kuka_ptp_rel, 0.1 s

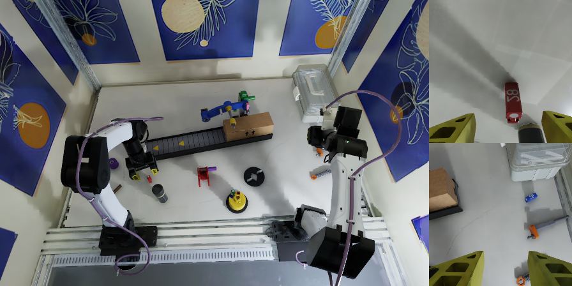R joints -18 54 55 -48 -9 -9, 268 -368 228, 68 -8 -73, -11 -99 0, 33. L joints -6 101 61 -65 6 -23, 228 262 43, -28 -8 -96, 32 -95 -1, 51. Camera -196 -23 941, 53 1 -85, -3 -100 -3

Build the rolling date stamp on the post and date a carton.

R: GRIP(33.5)
L: PTP_REL {A1 0.00, A2 -0.10, A3 -0.09, A4 0.10, A5 -0.05, A6 0.09}
L: GRIP(50.5)
